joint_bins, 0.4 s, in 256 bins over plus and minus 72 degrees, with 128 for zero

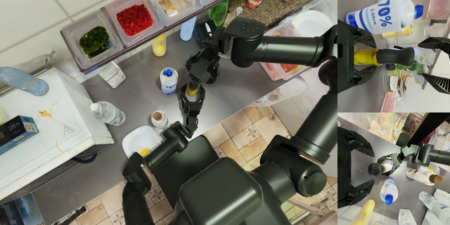R joints 61 -118 -59 -114 -24 20 70, 420 -236 229, -6 17 -98, 91 41 1, 85. L joints 142 174 88 -77 41 -10 44, 436 -245 84, 80 -58 -17, -58 -81 0, 68. Camera 238 29 1006, 14 -8 -99, -51 -86 0

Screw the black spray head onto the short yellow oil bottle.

137 113 126 163 145 41 137 229 128 128 128 128 128 128 128 138
